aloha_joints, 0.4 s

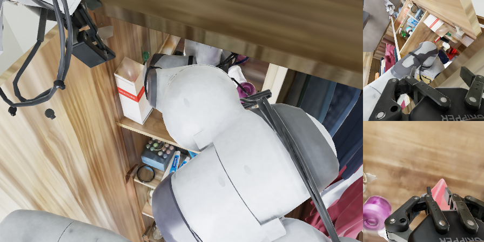R joints -92 -33 122 -118 38 139 3, 524 95 14, 14 2 -99, -8 100 0, 31. L joints -3 -63 5 -131 -6 95 62, 282 220 468, 45 -18 -88, 82 47 32, 88. Camera -105 6 835, 56 13 -82, 22 -98 0
[-0.052, -1.097, 0.089, -2.280, -0.105, 1.661, 1.090, 1.00, -1.601, -0.582, 2.128, -2.061, 0.657, 2.427, 0.050, 0.35]

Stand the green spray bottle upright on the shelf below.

[-0.052, -1.097, 0.089, -2.280, -0.105, 1.661, 1.090, 1.00, -1.407, -0.524, 1.983, -2.176, 0.610, 2.563, 0.110, 0.43]
